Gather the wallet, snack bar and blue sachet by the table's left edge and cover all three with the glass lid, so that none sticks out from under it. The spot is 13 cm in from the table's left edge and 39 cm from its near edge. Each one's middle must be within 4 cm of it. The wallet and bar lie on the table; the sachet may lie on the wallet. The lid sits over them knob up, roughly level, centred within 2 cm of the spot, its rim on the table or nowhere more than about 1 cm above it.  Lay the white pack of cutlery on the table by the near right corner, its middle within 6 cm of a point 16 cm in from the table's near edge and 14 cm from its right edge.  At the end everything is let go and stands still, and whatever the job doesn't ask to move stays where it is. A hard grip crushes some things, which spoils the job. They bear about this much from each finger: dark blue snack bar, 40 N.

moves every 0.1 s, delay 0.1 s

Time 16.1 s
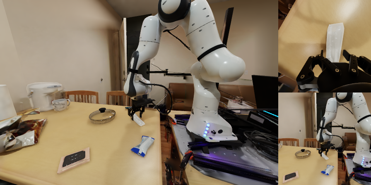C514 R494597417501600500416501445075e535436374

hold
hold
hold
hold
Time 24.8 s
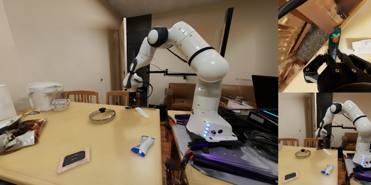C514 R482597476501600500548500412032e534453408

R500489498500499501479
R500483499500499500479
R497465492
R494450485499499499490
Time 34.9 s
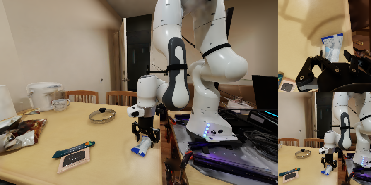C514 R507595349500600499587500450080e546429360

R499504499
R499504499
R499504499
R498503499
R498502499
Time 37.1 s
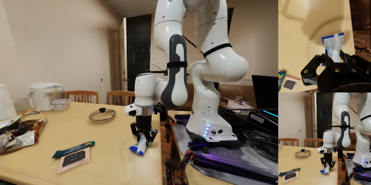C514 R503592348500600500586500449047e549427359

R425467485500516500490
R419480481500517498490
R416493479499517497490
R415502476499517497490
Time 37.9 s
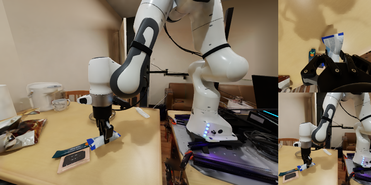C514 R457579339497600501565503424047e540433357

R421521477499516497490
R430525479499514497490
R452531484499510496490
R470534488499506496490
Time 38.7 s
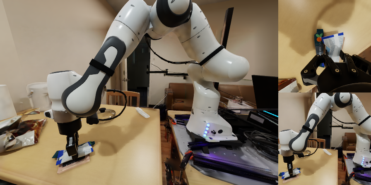C514 R430591332499600502550502414047e521453352

R498501495
R499500495
R500500495
R501501495
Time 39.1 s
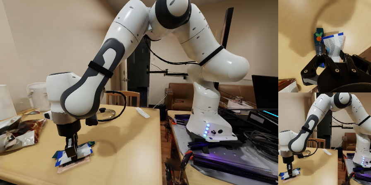C514 R429593332499600502550502413047e520454351

R501501496
R501501497
R501501498
hold
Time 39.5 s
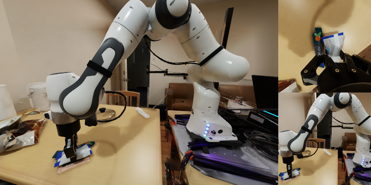C514 R429593331499600500548501412047e520454351

hold
hold
R500499501500498499527
R500499501500499499527
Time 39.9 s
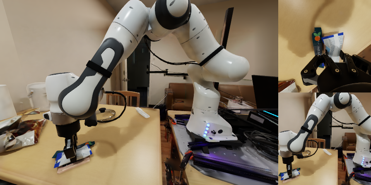C514 R429593331500600500549500413047e520454351

R500499501500499500527
R500499501500500500519
R501493501500500500509
R501486501
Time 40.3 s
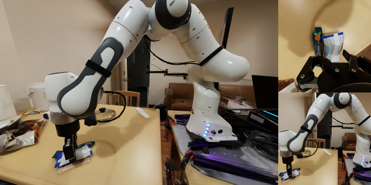C514 R429593331500600500550500413074e520454351

R501466505
R501446509
R502434531500500500514
R503430552500500500514
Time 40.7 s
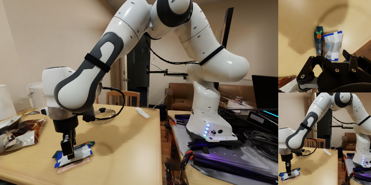C514 R427586331500600500550500413075e522451352

R506445575500501500512
R509462589
R511481594
R511493592
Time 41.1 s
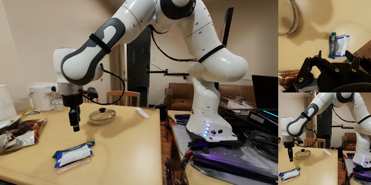C514 R425570353500600501549501413087e527444360

R510498589
R508498587
R506498586
R503498586
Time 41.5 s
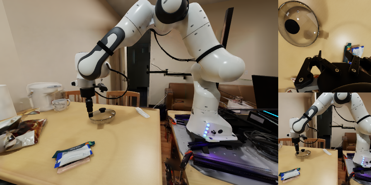C514 R426569382500600501549501413087e528443370

R499500585
R496503583
R494509572
R493512561
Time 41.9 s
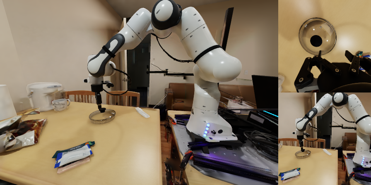C514 R427568408500600501549500413087e527445379

R493515540
R493516524
R494511510
R494506503
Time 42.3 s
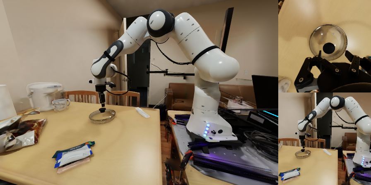C514 R426572421500600500549500413087e525449385

R496502501
R497500501
R498500501
hold
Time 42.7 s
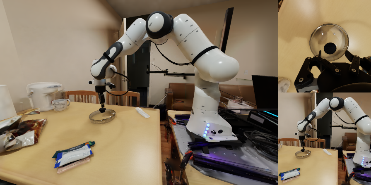C514 R425573422500600500549500413087e524451385

hold
R495505504
R491509507
R492518508
R494526507
R496528505
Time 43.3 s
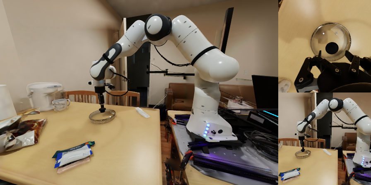C514 R424575423501600500549500413087e522453386

R496526503
R498517501
R500509499
R499502499501499503500
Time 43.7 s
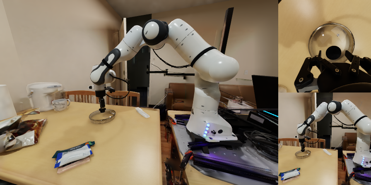C514 R425583424503600500549498413087e520457387

R499499500501499503500
R499499500501500503500
R499499500501500503500
R499499500501500503500
R499499500501500503460
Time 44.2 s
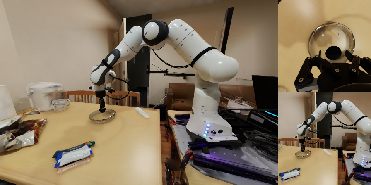C514 R425583423503600500550499413087e520457387

R501499500500500502460
R503499500500500501460
R504498500500500501461
R503496500500500500471
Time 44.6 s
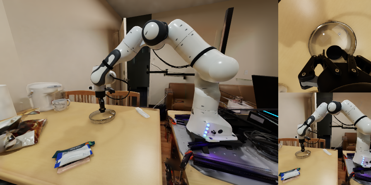C514 R424584424501600500549500413060e520457387

R503496500500500500479
R502489500500500500479
R501482500500500500479
R499466489
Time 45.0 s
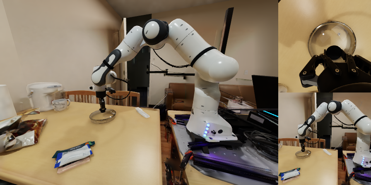C514 R425583423500600500549500413056e521456387

R499451479
R500450453
R504453431
R506467413501501497490
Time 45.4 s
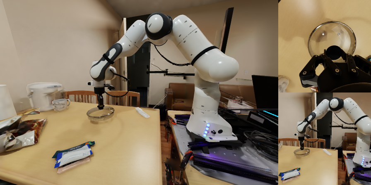C514 R423574417498600499550500414056e524451384

R508479405502502497490
R509488406502502497490
R508492411502503497490
R504494416503503499490
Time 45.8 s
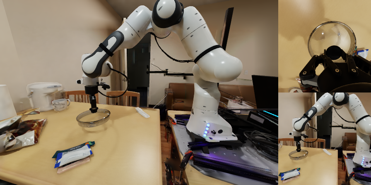C514 R424568387500600498552498414056e527444374

R501493418503503500490
R499494418503503500490
R498495417503503501490
R496498425503503501490
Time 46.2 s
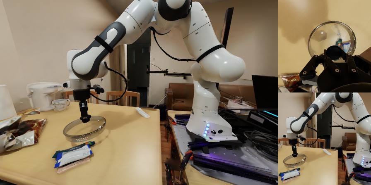C514 R426568359501600498552497415056e528442365

R495502433503503501490
R494509455503504501490
R491517473503504501490
R489521491502504501490
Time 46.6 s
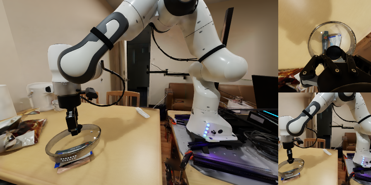C514 R428569338501600498552498415056e528442358

R488522500502503501490
R487515503502503501490
R487507503502503501490
R486501503502503501490
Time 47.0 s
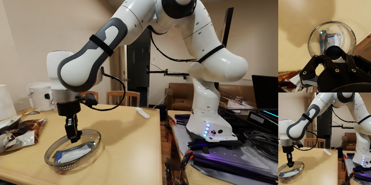C514 R429575336501600498552498414056e526445357

R486498503502503501490
R486498503502503501490
R486498503502503501490
R487499503502502501490
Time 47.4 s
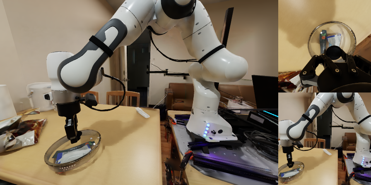C514 R428575336501600498551498414056e526445357

R491501502
R496502501
R500502500
R502501500
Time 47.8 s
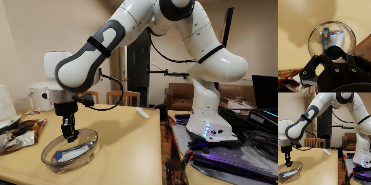C514 R425575337499600499550500413056e525447357

R503499499
R503498499
R503498499
R502498500
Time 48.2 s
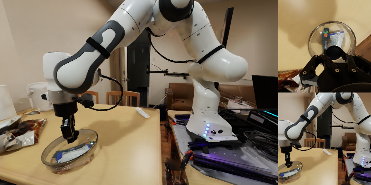C514 R425576337500600500550500413056e524447357

R502498501
R502498501
R502498501
R502498500
R502498500
R502498500
R502498500
R502498500
R502499500
hold
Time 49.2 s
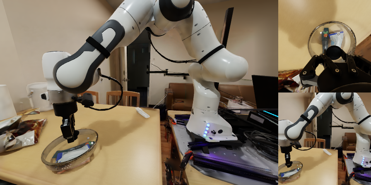C514 R425575337500600500550500413056e525447356

R502501500
R499505500
R497509499
R494513498
R492518498
R493522498
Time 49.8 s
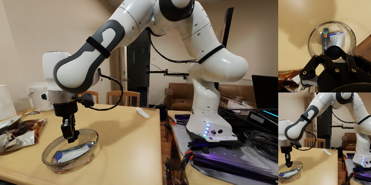C514 R426576337501600500550500413056e524447356

R492524498
R493522498
R493519498
R491514498
